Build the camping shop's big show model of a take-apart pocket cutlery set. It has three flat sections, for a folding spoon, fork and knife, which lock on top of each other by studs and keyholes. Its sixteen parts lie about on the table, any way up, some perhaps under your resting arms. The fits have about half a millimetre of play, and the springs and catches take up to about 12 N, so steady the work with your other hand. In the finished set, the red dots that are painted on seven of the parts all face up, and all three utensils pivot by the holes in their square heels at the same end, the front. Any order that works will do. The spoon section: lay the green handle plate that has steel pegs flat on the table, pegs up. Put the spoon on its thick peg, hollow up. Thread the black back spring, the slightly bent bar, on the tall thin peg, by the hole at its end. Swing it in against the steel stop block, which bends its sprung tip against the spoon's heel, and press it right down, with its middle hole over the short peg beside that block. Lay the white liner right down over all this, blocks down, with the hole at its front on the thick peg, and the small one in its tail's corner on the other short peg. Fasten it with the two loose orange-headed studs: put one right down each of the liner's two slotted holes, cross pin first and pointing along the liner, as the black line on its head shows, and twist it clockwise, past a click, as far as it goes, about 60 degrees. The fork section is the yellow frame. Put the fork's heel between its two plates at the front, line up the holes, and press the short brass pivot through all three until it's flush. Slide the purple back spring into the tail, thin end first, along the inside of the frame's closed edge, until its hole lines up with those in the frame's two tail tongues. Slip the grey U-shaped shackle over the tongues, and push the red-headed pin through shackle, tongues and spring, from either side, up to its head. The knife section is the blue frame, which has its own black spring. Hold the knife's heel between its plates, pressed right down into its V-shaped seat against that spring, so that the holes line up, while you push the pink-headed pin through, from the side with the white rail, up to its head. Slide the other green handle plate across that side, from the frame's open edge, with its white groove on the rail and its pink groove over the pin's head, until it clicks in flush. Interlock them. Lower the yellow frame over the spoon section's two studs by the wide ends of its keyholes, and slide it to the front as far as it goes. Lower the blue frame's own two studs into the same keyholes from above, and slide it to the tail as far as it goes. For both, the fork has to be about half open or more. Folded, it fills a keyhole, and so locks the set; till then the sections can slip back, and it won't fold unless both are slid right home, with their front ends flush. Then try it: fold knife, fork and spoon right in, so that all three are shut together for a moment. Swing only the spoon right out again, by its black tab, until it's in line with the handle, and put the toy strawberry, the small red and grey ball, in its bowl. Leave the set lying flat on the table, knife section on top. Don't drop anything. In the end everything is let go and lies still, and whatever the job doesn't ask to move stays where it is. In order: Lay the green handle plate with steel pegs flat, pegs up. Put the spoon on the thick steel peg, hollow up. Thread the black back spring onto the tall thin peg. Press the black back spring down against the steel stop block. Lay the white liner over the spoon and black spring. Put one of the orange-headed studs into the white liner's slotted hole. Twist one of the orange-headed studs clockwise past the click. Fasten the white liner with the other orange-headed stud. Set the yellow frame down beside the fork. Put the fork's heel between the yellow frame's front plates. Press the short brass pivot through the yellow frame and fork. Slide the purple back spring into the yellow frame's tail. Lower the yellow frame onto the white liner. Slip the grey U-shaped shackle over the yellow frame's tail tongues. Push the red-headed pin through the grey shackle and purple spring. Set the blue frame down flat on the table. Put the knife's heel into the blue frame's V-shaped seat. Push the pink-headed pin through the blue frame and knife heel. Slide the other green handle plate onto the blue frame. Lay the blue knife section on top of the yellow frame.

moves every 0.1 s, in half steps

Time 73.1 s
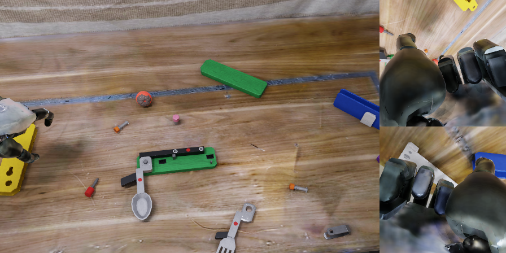C555 R640702388491596526406500465061e608666274 L419686371503598521518479596064e385584260

R575514500498516500500
R568514501498516500500e491500521
R544510502500510500500e490502515
R532510500500508502500
